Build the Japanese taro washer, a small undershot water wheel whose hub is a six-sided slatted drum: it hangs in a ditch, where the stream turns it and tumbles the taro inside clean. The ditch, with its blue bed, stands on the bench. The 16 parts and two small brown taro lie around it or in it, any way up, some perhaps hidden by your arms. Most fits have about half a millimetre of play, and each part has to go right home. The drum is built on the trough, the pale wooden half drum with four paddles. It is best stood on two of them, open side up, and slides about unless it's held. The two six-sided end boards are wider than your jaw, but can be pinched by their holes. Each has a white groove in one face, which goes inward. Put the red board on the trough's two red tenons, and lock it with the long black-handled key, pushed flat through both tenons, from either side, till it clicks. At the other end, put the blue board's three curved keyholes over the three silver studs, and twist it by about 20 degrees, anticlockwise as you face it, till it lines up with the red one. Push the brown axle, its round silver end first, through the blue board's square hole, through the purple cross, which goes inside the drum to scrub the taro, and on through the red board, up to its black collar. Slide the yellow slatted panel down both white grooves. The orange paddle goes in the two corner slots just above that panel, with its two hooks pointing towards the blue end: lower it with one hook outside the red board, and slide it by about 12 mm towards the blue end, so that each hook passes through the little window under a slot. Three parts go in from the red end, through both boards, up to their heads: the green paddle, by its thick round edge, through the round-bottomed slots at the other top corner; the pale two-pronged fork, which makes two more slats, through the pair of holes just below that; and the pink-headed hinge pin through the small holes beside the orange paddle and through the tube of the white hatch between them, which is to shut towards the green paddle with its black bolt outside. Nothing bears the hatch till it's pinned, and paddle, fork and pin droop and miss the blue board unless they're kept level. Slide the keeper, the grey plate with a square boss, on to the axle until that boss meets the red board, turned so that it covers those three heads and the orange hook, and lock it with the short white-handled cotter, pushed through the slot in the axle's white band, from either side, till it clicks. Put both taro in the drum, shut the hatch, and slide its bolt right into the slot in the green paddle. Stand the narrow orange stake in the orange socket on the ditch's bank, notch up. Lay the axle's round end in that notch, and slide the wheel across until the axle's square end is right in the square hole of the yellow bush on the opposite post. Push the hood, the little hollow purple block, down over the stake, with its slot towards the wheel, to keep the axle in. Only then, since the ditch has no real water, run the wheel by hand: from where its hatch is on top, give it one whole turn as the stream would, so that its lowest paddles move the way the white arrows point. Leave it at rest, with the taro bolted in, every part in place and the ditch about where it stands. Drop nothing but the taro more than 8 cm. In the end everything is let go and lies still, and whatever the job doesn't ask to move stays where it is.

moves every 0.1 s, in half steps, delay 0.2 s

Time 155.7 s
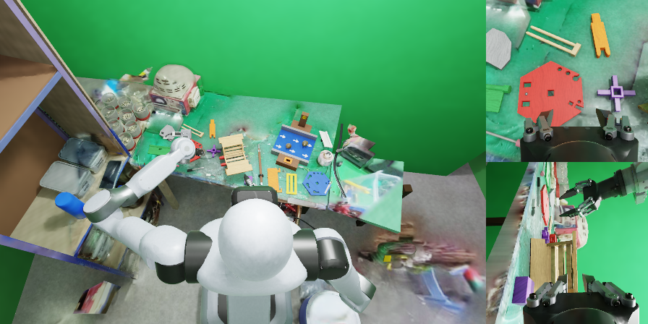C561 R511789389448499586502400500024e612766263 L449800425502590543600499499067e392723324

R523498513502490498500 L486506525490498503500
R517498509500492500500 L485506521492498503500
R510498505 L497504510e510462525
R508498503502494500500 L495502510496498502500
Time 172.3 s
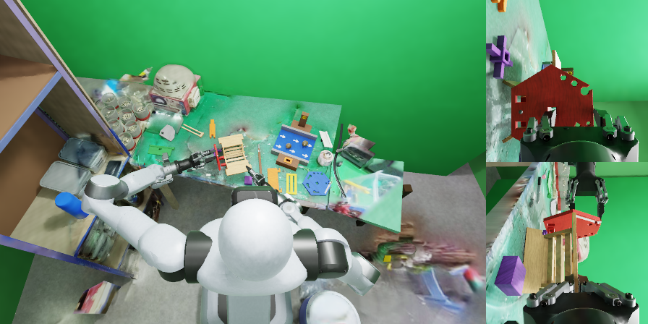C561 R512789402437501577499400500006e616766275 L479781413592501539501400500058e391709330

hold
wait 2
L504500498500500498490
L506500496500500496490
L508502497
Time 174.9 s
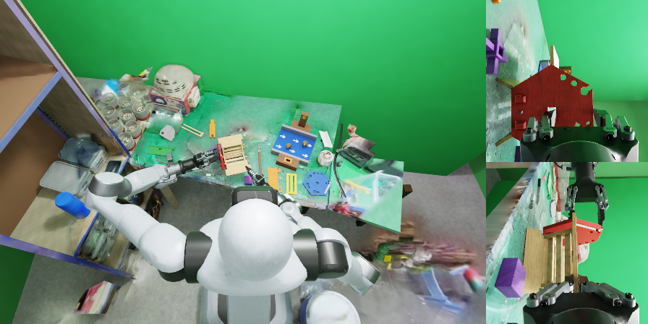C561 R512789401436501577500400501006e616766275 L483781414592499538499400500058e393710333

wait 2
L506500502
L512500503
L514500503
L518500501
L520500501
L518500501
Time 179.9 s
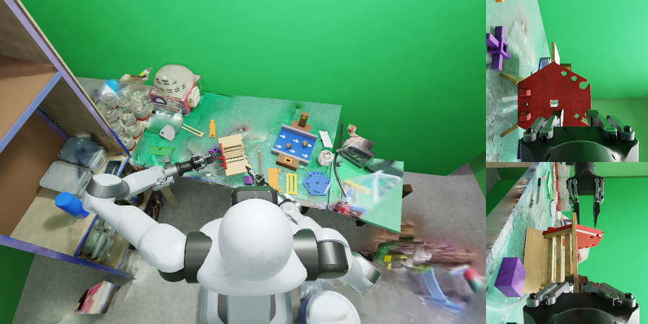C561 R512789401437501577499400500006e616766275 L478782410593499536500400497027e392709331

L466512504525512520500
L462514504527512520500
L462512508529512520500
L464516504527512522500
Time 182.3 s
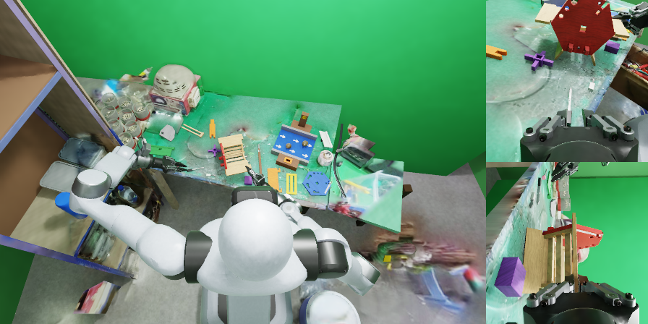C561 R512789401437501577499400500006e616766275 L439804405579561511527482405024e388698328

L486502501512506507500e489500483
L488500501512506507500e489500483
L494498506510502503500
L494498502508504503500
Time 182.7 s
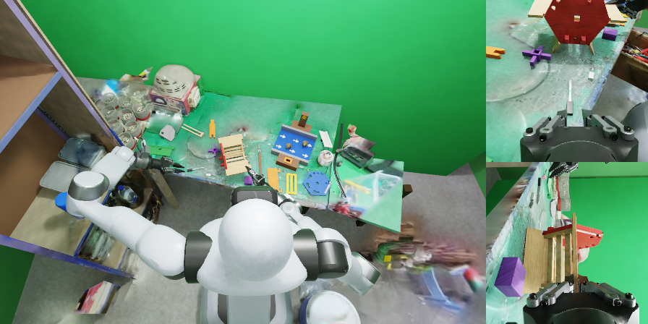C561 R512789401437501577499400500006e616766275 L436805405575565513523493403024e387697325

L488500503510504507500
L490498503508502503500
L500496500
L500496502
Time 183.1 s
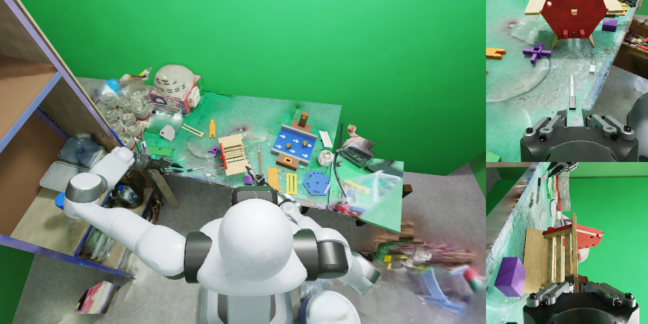C561 R512789401437501577499400500006e616766275 L434806405573567515521499402024e386697324

L500496504
L500496504
L500496502
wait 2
L508510505
L515520509500500502500
L514518507
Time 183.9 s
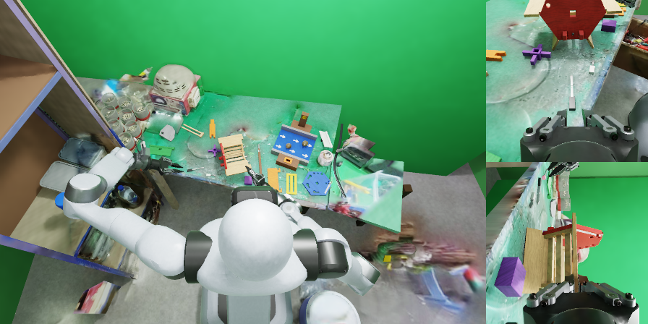C561 R512789401437501577499400500006e616766275 L435806405573566515521499402024e386697324

L512514505
L510516503
L514516503
L512514503
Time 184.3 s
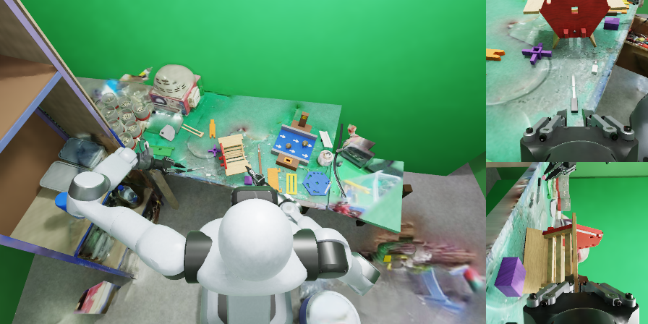C561 R512789401437501577499400500006e616766275 L438809406573567515521499402024e387698326

L508510503
L508510503
L510510503
L508508501
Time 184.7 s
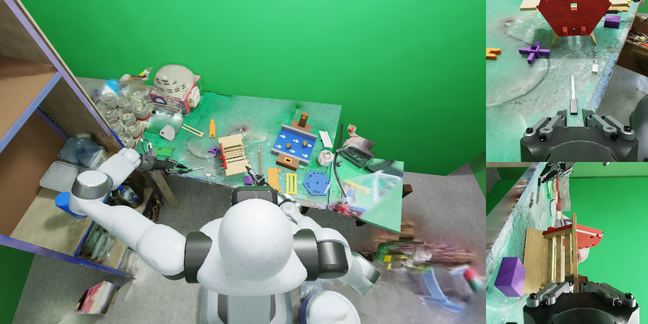C561 R512789401437501577499400500006e616766275 L439811406573567515520499402024e388699327

L504504502502500500476
L502502502502500500476
L502502500500500500487
L502502500500500500489
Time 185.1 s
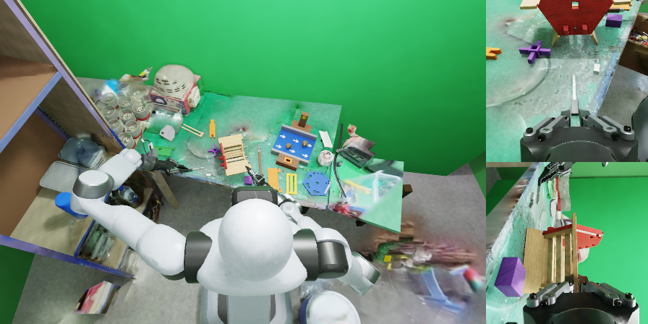C561 R512789401437501577499400500006e616766275 L440812407573567515521500402011e388700328

L502502500500500500489
L502502500500500500489
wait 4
L500482498
L500464498
L498452502
L500452502
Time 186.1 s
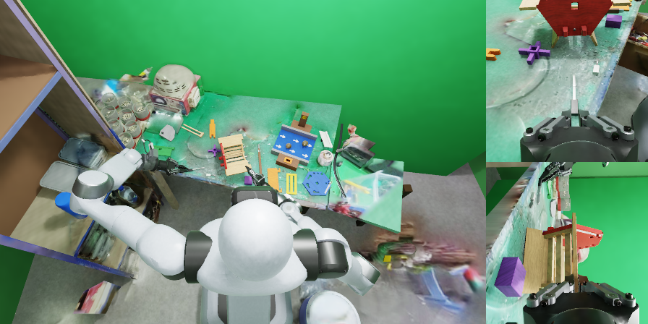C561 R512789401437501577499400500006e616766275 L441810407572567515521500402011e388698327

L500470500
L498486500
L498496498
L498496498
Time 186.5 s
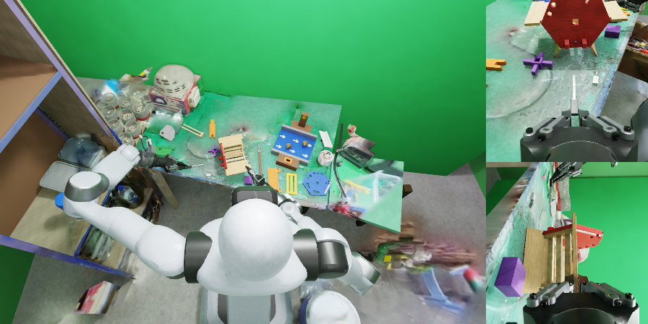C561 R512789401437501577499400500006e616766275 L441804407573567516521500402011e386695324

L498496500
L496496500
L496498500
hold
hold
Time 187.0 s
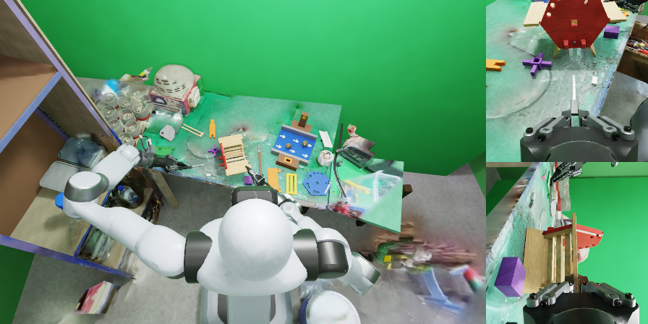C561 R512789401437501577499400500006e616766276 L441804407573567515521500402011e386695324

hold
R500492506494500498495
R499486512488500497495
R497482516484500495495
R495482516482500495495
R495480516482500495495
R497482516482500495495
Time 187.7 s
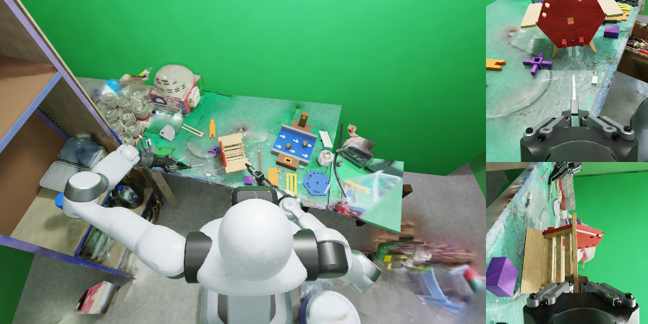C561 R511785404437511577497401512006e617765278 L441804407573567515521500402011e386695324

R497484514484500495495
R497486512486500497495
R498492506494500498495
hold
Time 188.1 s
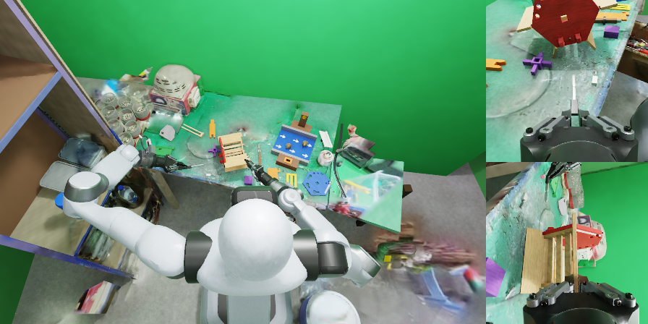C561 R511782408438522575494403524006e617765282 L441804407573567515521500402011e386695324

hold
hold
L508494496496496496490
L513490489493490490490
L525484478487484485490
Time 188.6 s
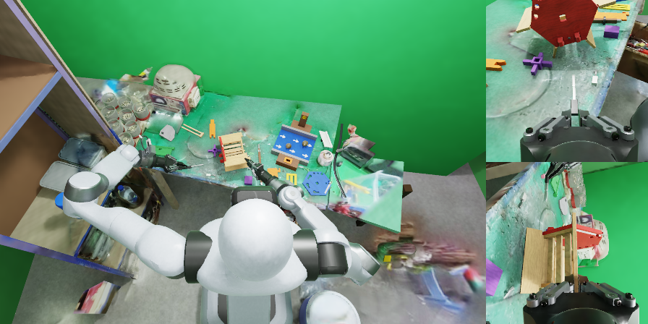C561 R511782408438523575494403524006e617765283 L441803407573567516521499402011e386695324

L534480472483480479490
L540478469483478477490
L540478465482476475490
L540478465482476475490
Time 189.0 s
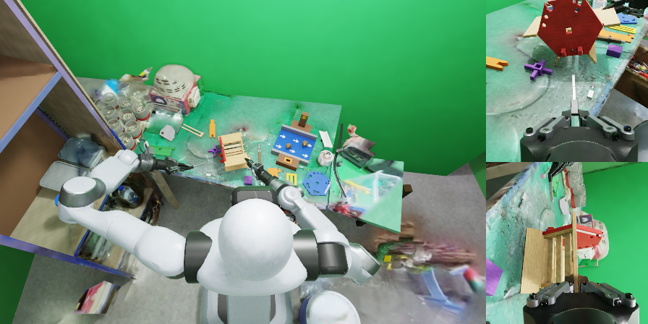C561 R511782408438522575494403524006e617765283 L446799403579558520535485408011e383695318

L540478465480478475490
L540476467480478475490
L540478467483476477490
L540480465483476477490
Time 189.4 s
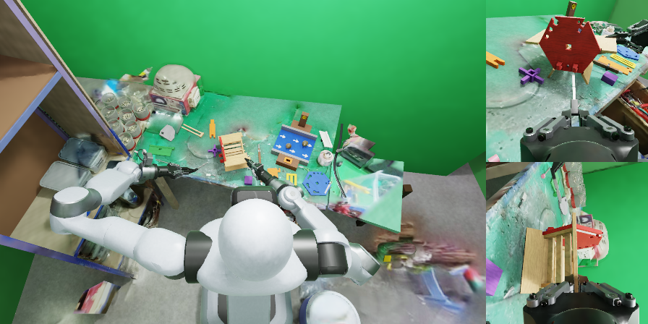C561 R511782408438522575494403524006e617765283 L452794397584547528546466418011e380696310

L542478465480478475490
L538480470480478475490
L538484472480478475490
L536488474480478475490
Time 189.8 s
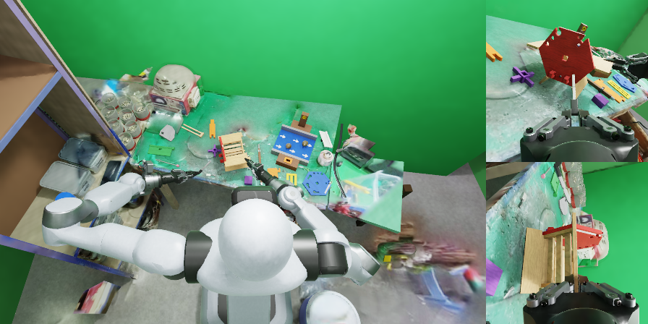C561 R511782408438522575494403524006e617765283 L459789392585536539553447433011e377696302

L537492476481478477490e494510474
L535496480481478477490
L535494484480478475490
L533498486480478475490
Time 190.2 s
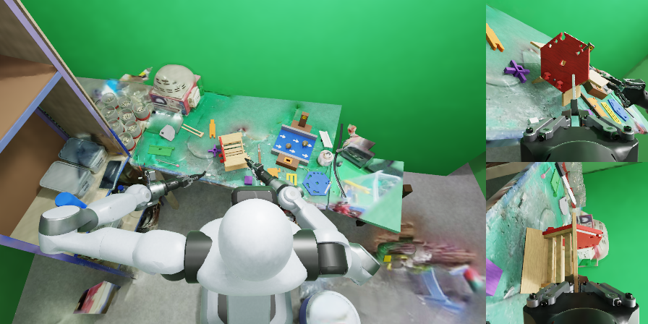C561 R511782408438522575494403524006e617765283 L465787388583527549552430451011e376697298

L533502488480478475490
L533508490478480475490
L536508492478480475490
L534510494481478477490
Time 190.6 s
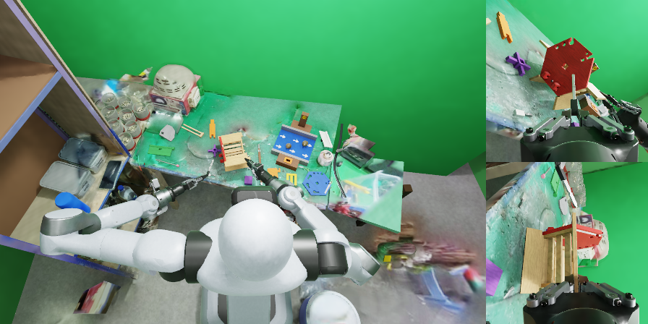C561 R511782408438522575494403524006e617765283 L470787388577520560545416470011e377699298

L536510492481480477490
L536510492478480475490
L534506496478480475490
L538504494480480475490
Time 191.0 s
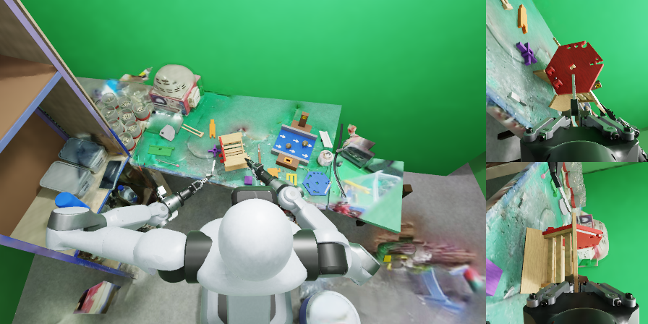C561 R511782408438522575494403524006e617765283 L474788388570517569535407488011e378702301

L536502496482480473490
L538504494480480473490
L536506496480478475490e508542503
L538502494480480475490e510546495
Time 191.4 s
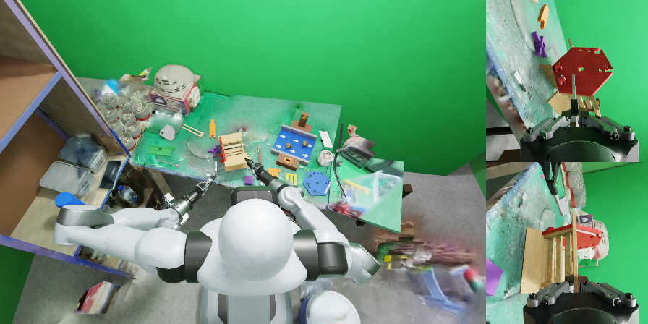C561 R511782408438522575494403524006e617765283 L478790389560516578518402506011e379708305

L534504496480480475490
L530502498485484479490
L530500498489490485490
L522500503496494492490e505532484
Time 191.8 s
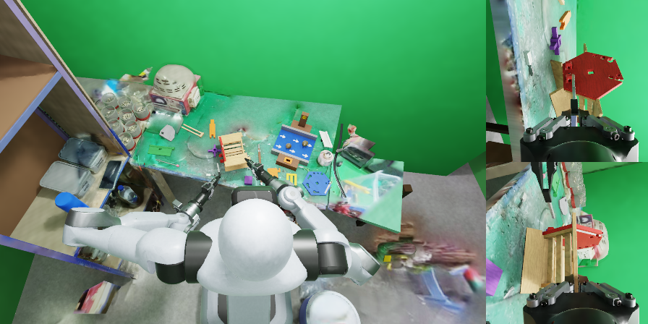C561 R511782408438522575494403524006e617765283 L484791389549518585498402522011e381716305

L520498507e503532478
L514502507
L513500511
L515502509498500498490
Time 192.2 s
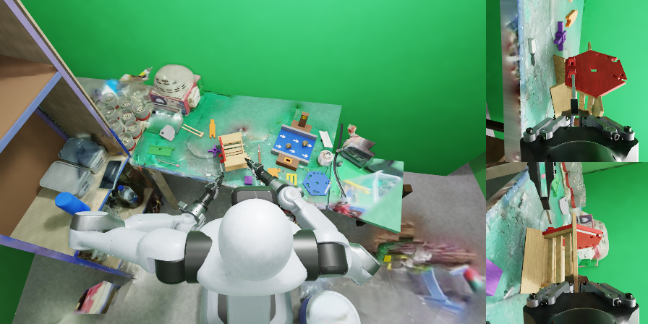C561 R511782408438522575494403524006e617765283 L487791390547518586494403523011e383721304

L510502507e503522480
L508500503e501518478
hold
hold
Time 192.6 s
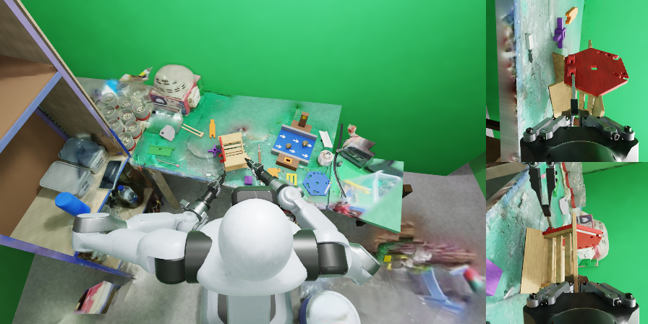C561 R511782408438522575494403524006e617765283 L489792392547518586493403524011e383723303

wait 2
L504504500502502500490
L506506502504504500490
L504506506
L503504508e501516482
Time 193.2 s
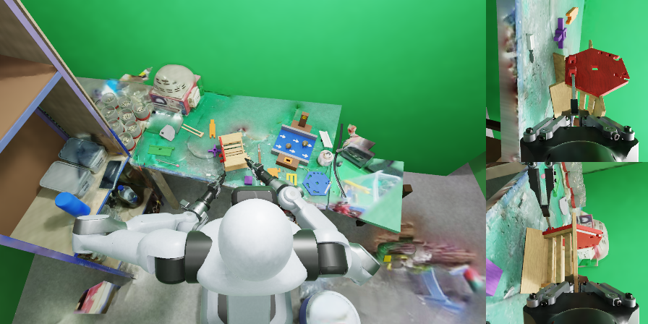C561 R511782408438522575494403524006e617765283 L489792392548517586494403523011e383725302

L501500510e500518476
L497502512
L499502512
L501502512
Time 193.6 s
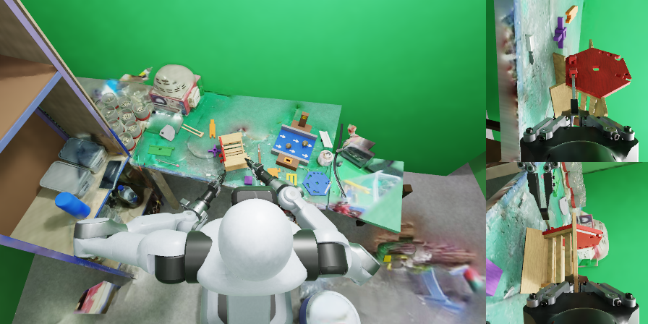C561 R511782408438522575494403524006e617765283 L489793394549517586494403523011e384727300

L501502508e501510488
L500500504e501510488
hold
hold
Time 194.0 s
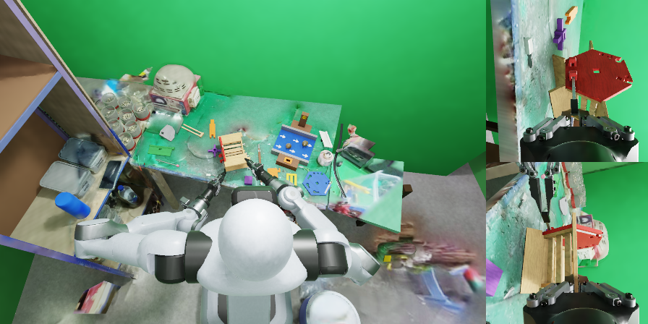C561 R511782408438522575494403524006e617765283 L489793395549517586494403523011e384728299

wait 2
L501502508
L497504516
L495506522
L493506522e505516488
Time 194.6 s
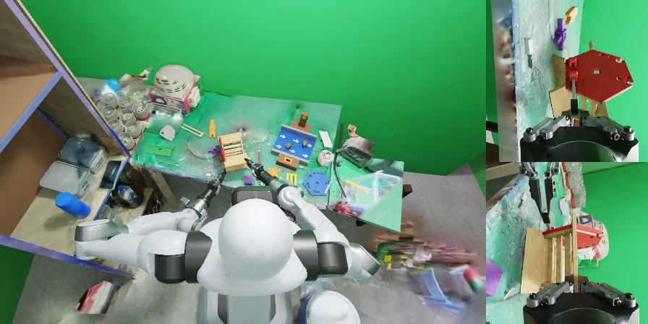C561 R511782408438522575494403524006e617765283 L489794396549517586494403523011e384729298

L493506522e505518484
L493506522
L495506522
L495506522
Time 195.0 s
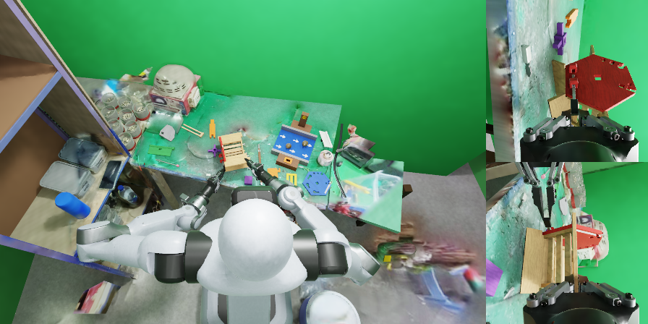C561 R511782408438522575494403524006e617765283 L487795401549517586494403523011e385731297

L497504514e505514488
L497504512e505518482
L497504512
L497504514
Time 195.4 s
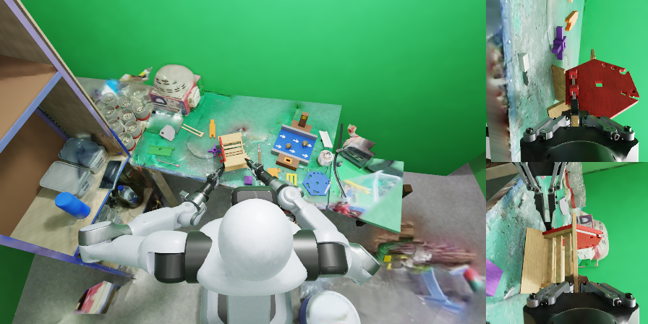C561 R511782408438522575494403524006e617765283 L487796404549517586494403523011e386733297

L497504514
L495504514
L497504512e507516488
L499502508e505516486
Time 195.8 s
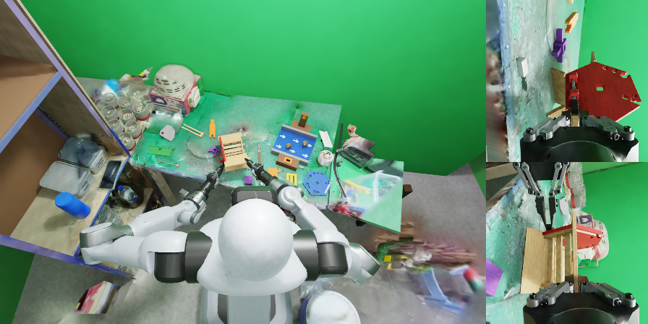C561 R511782408438522575494403524006e617765283 L486796406549517586494403523011e387735296

L496502504
L496502502
L496502502
L496502502
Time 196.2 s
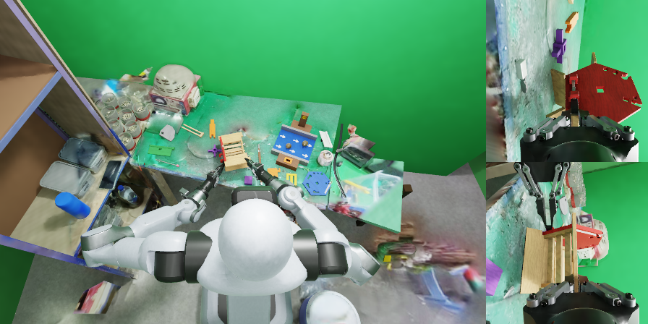C561 R511782408438522575494403524006e617765283 L486796407549517585493403523011e387736295

L496502502
L496502502
L496502502
L496502502
L496502502
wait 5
L498500502500498502514
L498500502500498502509
L498500500498500500507
L506498498
L504496500
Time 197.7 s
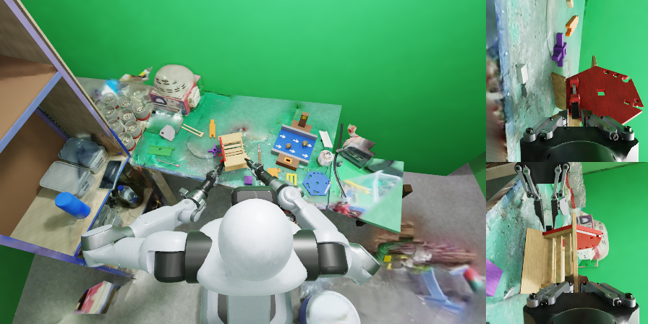C561 R511782408438522575494403524006e617765283 L485797408548518586494403523020e388737295

L504496498
L504498498
hold
hold
hold
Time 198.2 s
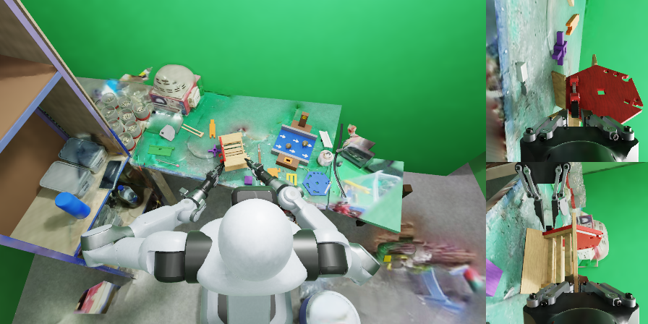C561 R511782408438522575494403524006e617765282 L486797408548518586494403523020e387735294

R502504496504500500495 L493496484
R503510492510500501495 L486492469502502498500
R503514488512500503495 L480494461
R503516488510500503495 L482498463
R501512492508498501495 L488498473e492492470
R503512492510498501495 L495500484e498502474
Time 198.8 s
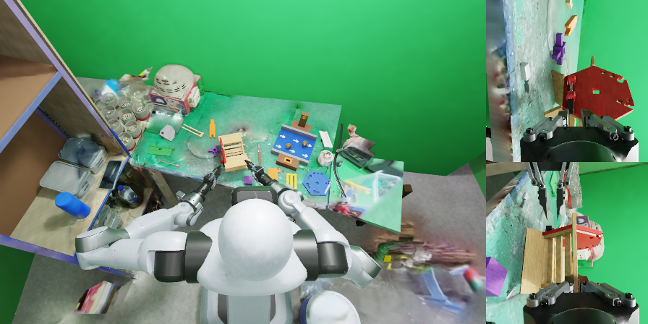C561 R511784406438516577496401517006e617765280 L482795402549516585494403522020e385733291

R503514490512500503495 L498500496
R503512492506500502495
R501510492506500502495
R501510490508500501495
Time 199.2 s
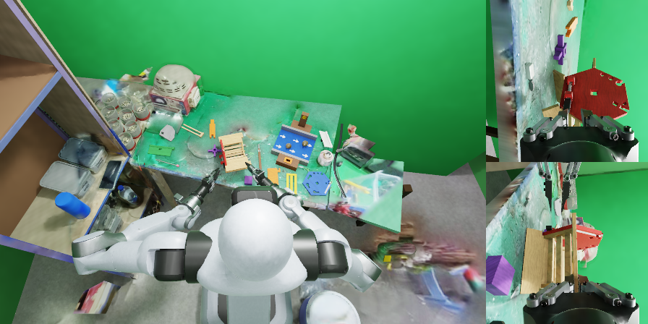C561 R512786404437510577497401510006e617765278 L481795400549516585493403522020e384732288

R501512490508500503495
R501512492508500503495 Le503508486
R501512492510500501495 Le503510484
R502508494508500501495
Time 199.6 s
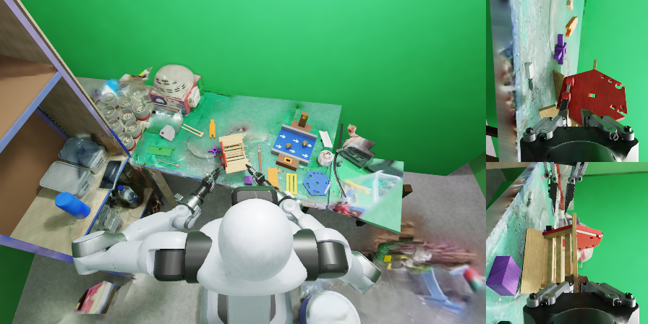C561 R512788402437504578499400504006e616765276 L482795400550516585494403522020e384732288

R500504496
hold
hold
hold
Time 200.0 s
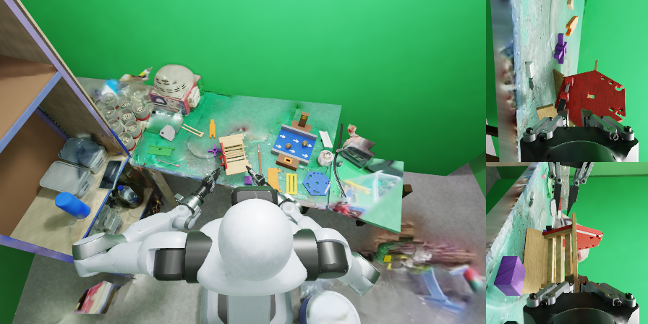C561 R512789402437501578499400501006e616766275 L482795400549516585493403523020e385733287

hold
hold
hold
R500500500500500500519 L500494496504500506510
